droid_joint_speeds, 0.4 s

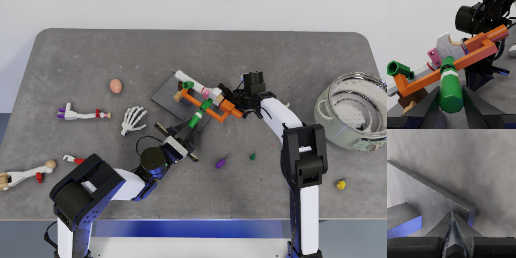R joints 12 135 100 -18 -34 52, 535 -96 22, 35 63 -70, -34 -61 -72, 0. L joints -41 115 40 77 -6 30, 391 -4 141, 82 -57 1, -50 -72 -48, 23. Camera -1 4 928, 43 -2 -90, 0 -100 2

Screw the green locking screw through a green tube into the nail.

[0.00, -0.01, 0.00, 0.00, 0.00, 0.00, 1.00, 0.01, -0.02, -0.03, 0.01, 0.01, 0.00, 1.00]
